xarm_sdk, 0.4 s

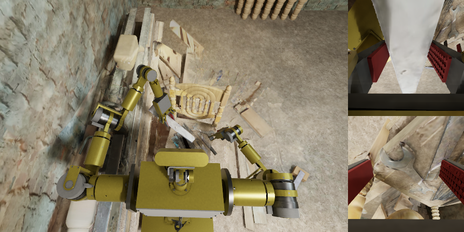R 526 -269 54, 33 26 -91, -61 79 0, 82. L 438 62 400, -22 -26 -94, 79 -61 -2, 50. Camera -151 12 1445, 52 2 -86, 3 -100 -1
right.set_servo_cartesian([526.1, -268.8, 54.1, 179.7, 24.8, -142.2])
right.set_gripper_position(836)
left.set_servo_cartesian([437.5, 61.6, 400.0, -179.0, 19.6, 52.4])
left.set_gripper_position(511)

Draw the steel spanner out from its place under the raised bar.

right.set_servo_cartesian([534.6, -269.0, 40.7, 179.4, 24.6, -142.6])
right.set_gripper_position(850)
left.set_servo_cartesian([438.3, 59.7, 405.3, -179.7, 19.8, 52.0])
left.set_gripper_position(307)
